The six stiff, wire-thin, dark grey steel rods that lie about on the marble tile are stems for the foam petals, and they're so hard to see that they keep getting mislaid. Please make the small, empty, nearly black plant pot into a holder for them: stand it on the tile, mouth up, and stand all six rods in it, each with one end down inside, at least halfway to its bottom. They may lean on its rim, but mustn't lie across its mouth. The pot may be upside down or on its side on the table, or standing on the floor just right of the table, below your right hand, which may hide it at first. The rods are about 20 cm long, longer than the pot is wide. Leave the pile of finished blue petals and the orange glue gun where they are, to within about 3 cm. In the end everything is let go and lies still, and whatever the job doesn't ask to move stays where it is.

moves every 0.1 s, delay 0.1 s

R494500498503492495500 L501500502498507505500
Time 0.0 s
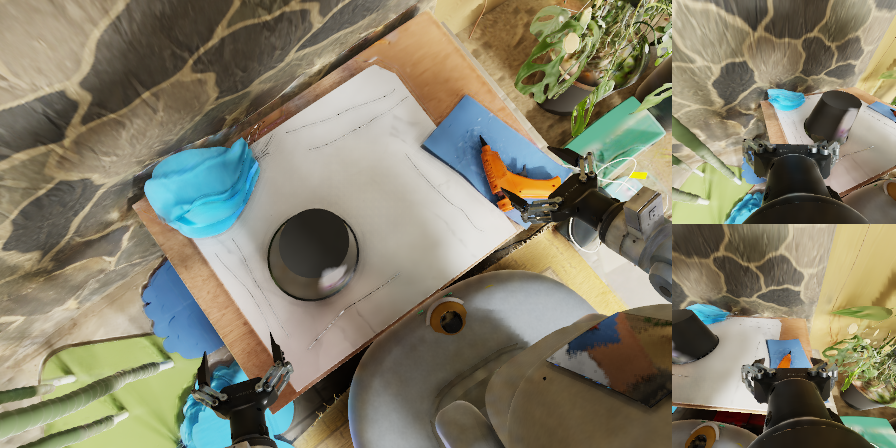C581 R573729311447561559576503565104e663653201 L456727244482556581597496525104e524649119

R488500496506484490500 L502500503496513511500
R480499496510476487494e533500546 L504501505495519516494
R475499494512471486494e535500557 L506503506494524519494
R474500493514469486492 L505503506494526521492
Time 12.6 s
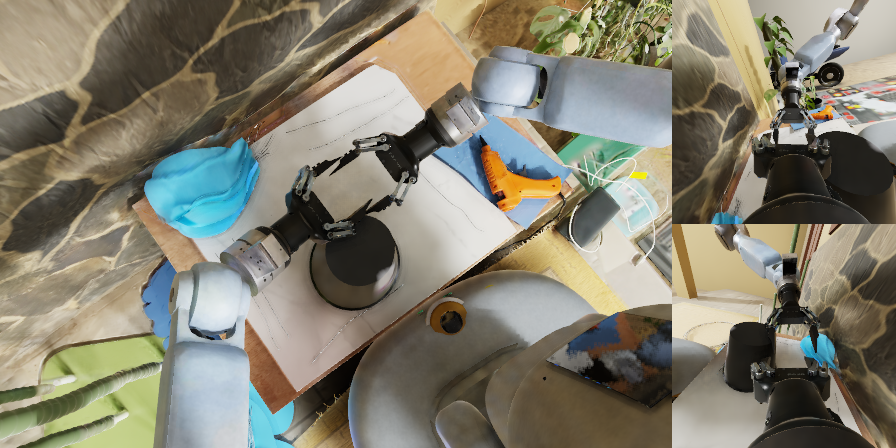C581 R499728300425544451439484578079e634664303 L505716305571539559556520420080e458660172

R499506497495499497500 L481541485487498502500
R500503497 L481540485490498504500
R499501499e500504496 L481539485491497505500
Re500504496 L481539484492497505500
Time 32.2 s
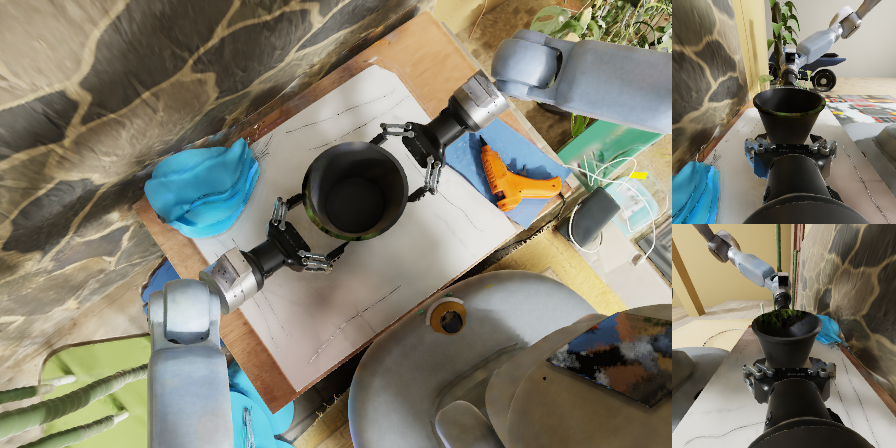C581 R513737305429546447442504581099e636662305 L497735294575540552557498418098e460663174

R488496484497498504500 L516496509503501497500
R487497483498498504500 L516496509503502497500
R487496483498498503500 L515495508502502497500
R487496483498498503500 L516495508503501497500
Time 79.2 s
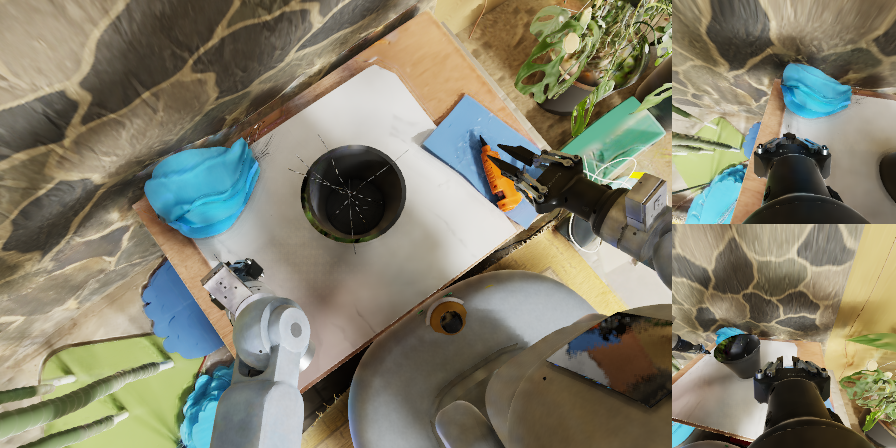C581 R556705310436553556568507573021e677627297 L445750275463582543573497569000e466662159

L504490497
L498478496
L493470495
L491471494
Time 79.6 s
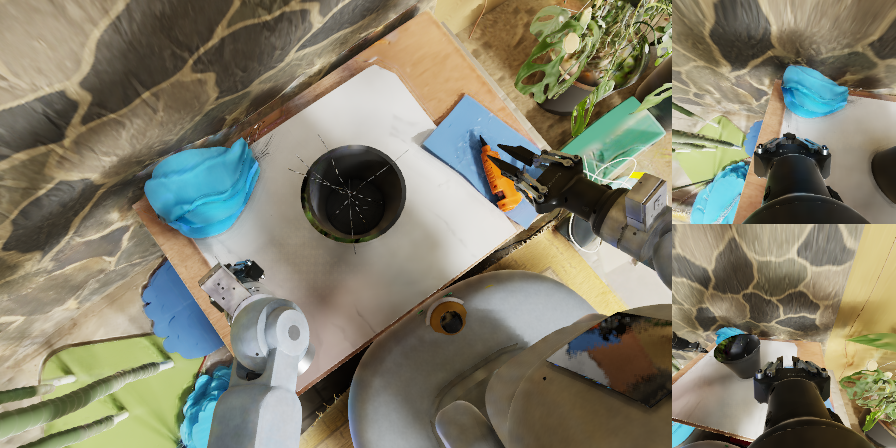C581 R556705310436553556568507573021e677627297 L445743273464583542572496569000e464659158

L493474493
L495485496e490486495
L498496499e494492499
L500503499
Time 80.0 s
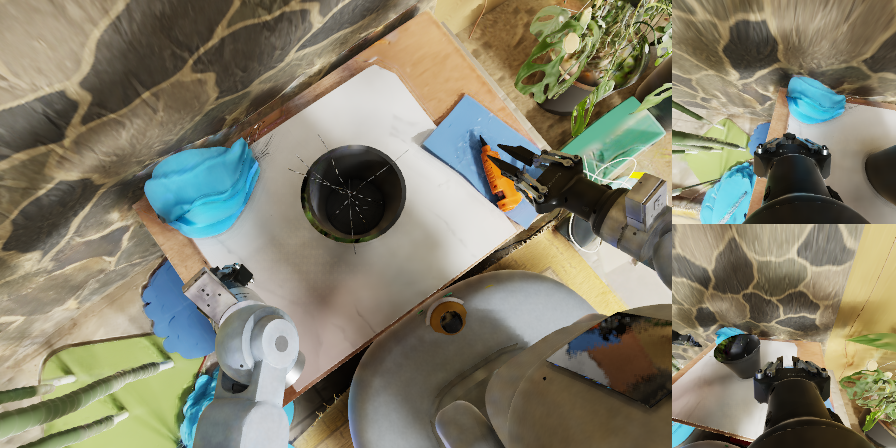C581 R556705310436553556568507573021e677627297 L443737271464583543573496569000e461655155

L499504499
L500500500
L500500500
hold
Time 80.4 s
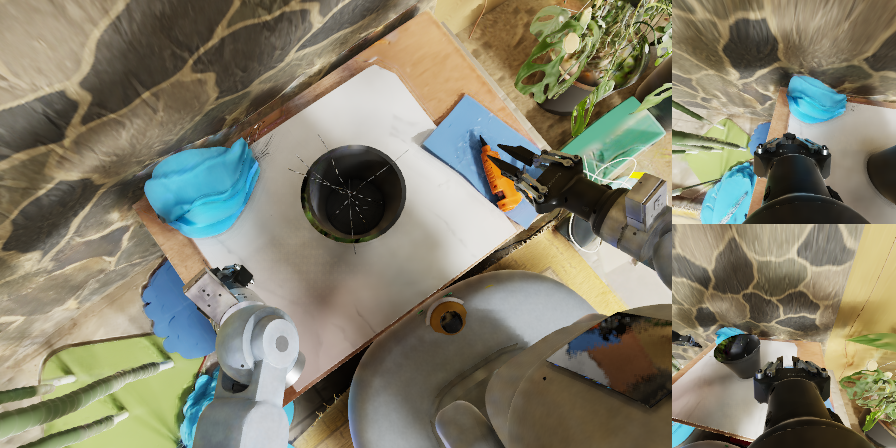C581 R556705310436553556568507573021e677627297 L443738271464583543573496569000e461654155

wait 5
L504485506502501501500
L508471512504501502500
L513454520507502503500
L517445524508503503500
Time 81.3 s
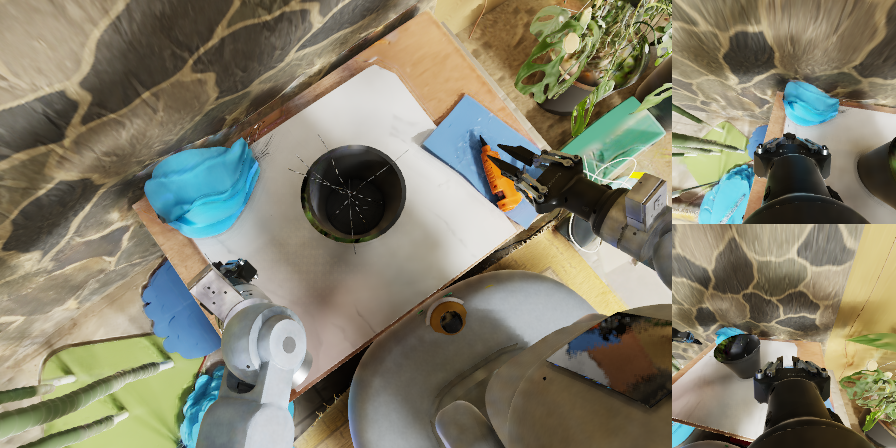C581 R556705310436553556568507573021e677627297 L446728275462580547574495568000e460654156

L520440528509503504500
L522440530510504505500
L526442533511504504500
L527444533511504504500
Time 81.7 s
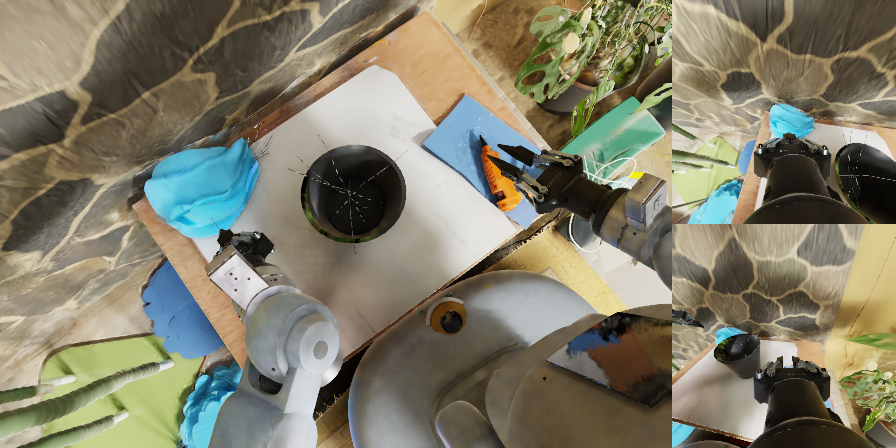C581 R556705310436553556568507573021e677627297 L454704286460571558577491564000e461657160

L531448535512505505500
L533450536513505506500
L538457538514505506500
L540462539515506506500
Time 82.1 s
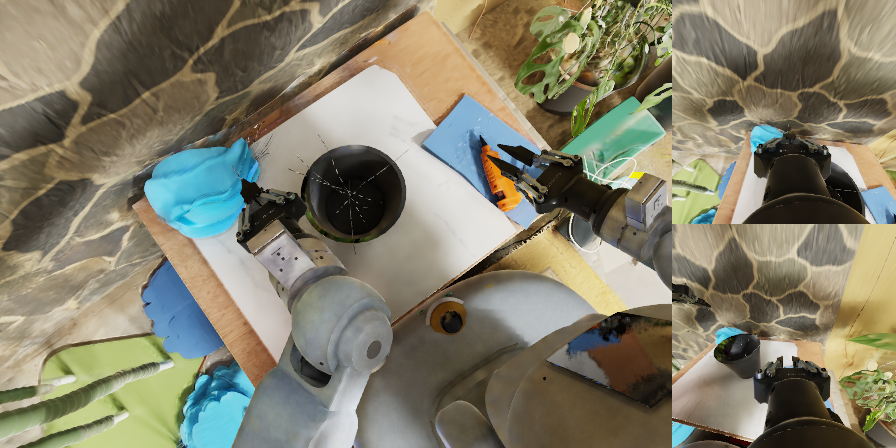C581 R556705310436553556568507573021e677627297 L467684301458554573581487557000e464665169

L545478538516507507500
L548489537518507508500
L549519526517507508500e525517498
L545538517518507509500e526515489
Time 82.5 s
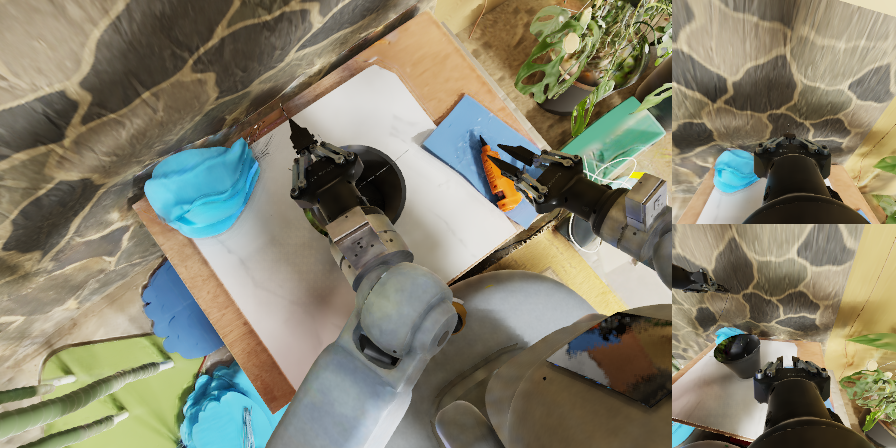C581 R556705310436553556568507573021e677627297 L487677317461520590589482542000e472673175

L535562503512506507500
L525568496509504506500
L513561495503502503500
L506556496
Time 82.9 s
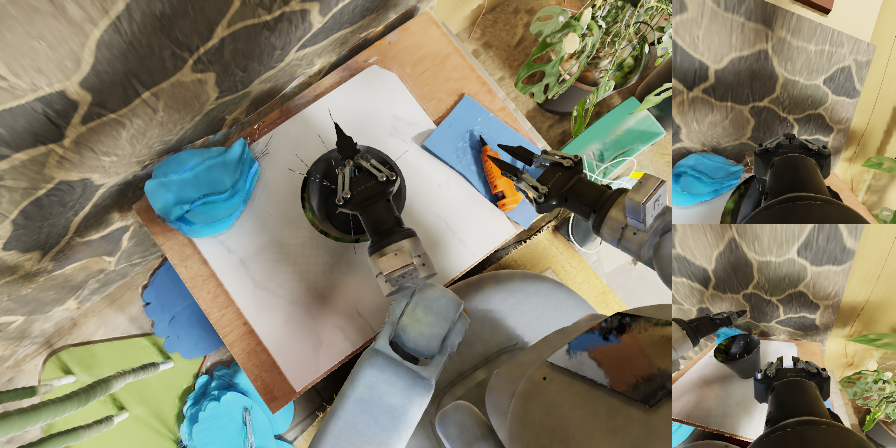C581 R556705310436553556568507573021e677627297 L497698317465507594592483535000e479677173

L500537498e516508497
L501530498e516507497
L498517498
L497506499
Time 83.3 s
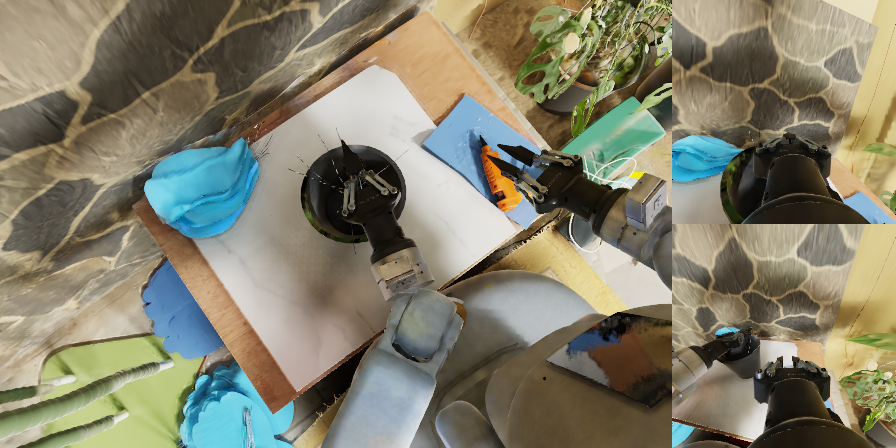C581 R556705310436553556568507573021e677627297 L497710316466508594592484535000e484679172

hold
hold
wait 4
L500500500500500500522
L500499500500500500522
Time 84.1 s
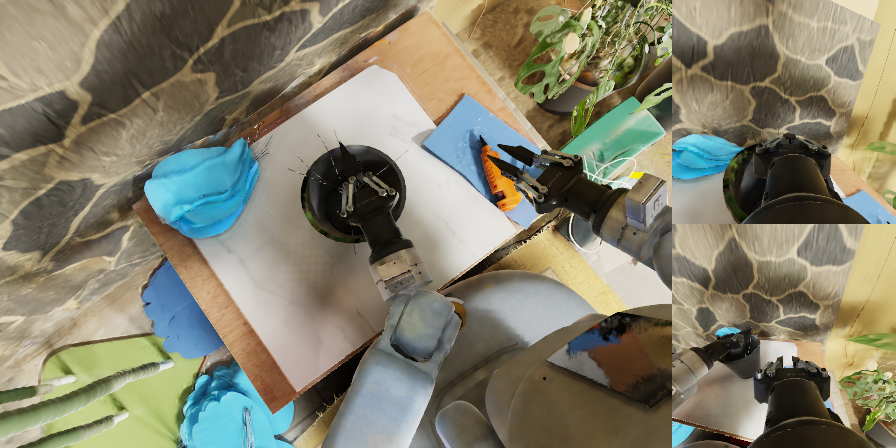C581 R556705310436553556568507573021e677627297 L497710316465508593592484536004e482677170

L489488480497501500517
L478477460493502500505
L472471450492502500500
L475468451493503499500
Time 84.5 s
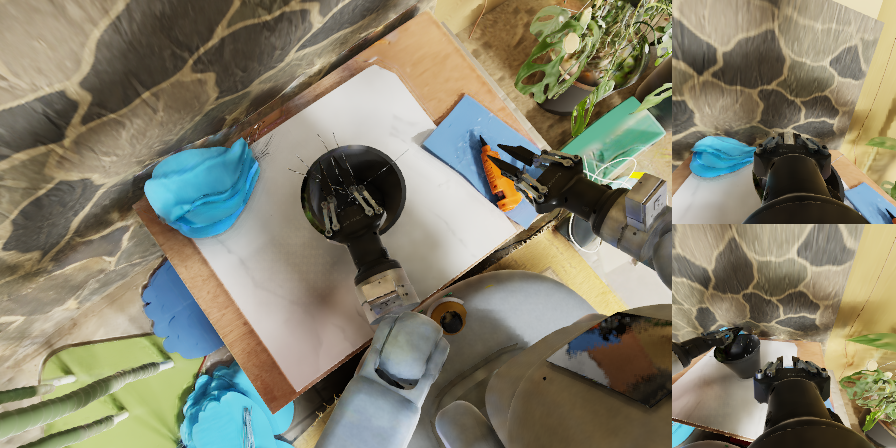C581 R556705310436553556568507573021e677627297 L489703303467515593593487535021e473667160

L475476450492503499500e467442456
L475482451491503499500e470436461
L481499460491503499500
L485511470492503500500
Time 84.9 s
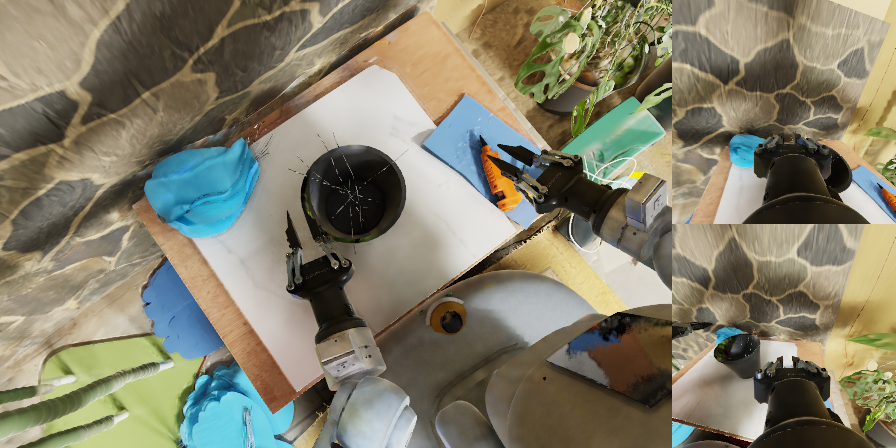C581 R556705310436553556568507573021e677627297 L479697285471527592594489532021e461647146

L491519482494502500500
L495519492
L497513497
L499507498
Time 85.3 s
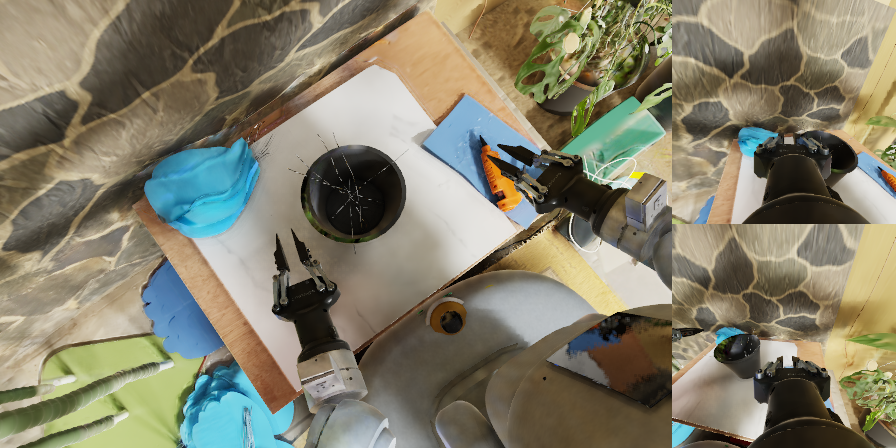C581 R556705310436553556568507573021e677627297 L476703280473531591595491531021e458640144

L501502499
hold
hold
hold
hold
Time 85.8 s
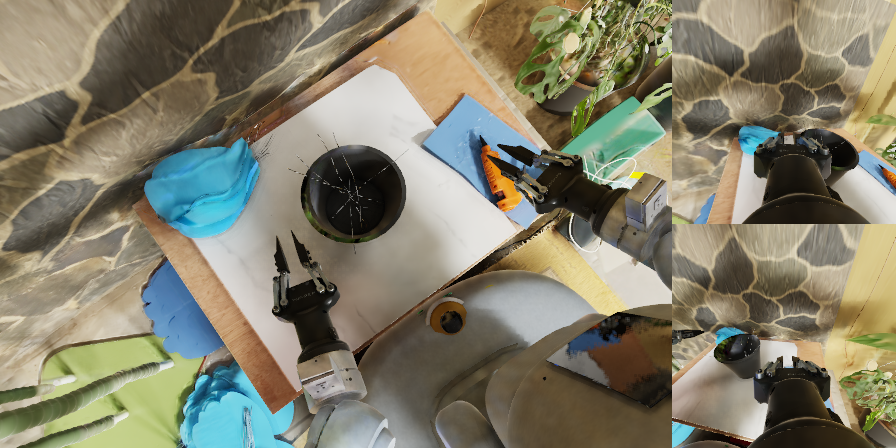C581 R556705310436553556568507573021e677627297 L477704280473532591595491531021e458640144

hold
hold
hold
hold
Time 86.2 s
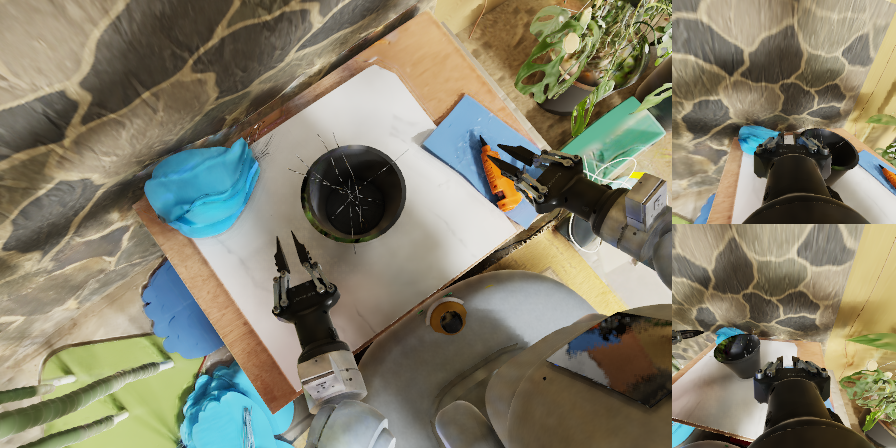C581 R556705310436553556568507573021e677627297 L477704280473532591595491531021e458640144

hold
hold
hold
hold
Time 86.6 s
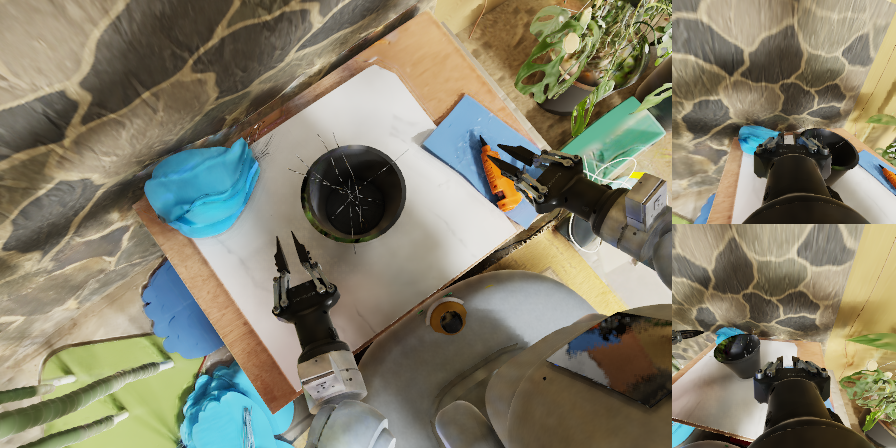C581 R556705310436553556568507573021e677627297 L477704280473532591595491531021e458640144

hold
hold
hold
hold
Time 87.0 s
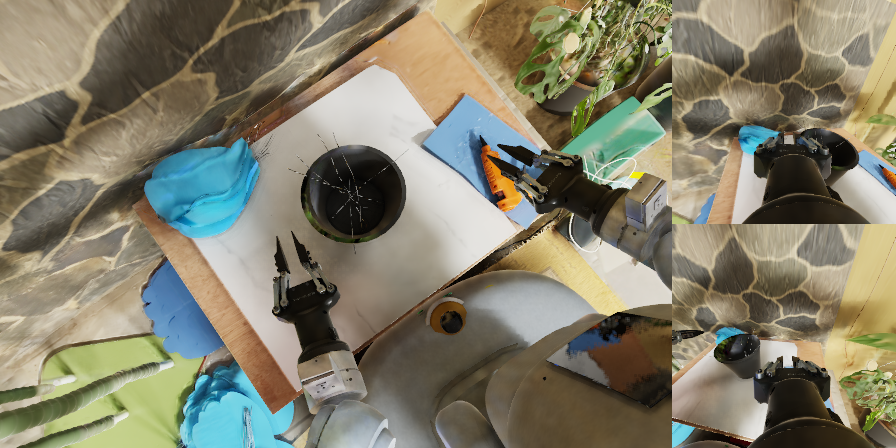C581 R556705310436553556568507573021e677627297 L477704280473532591595491531021e458640144

done
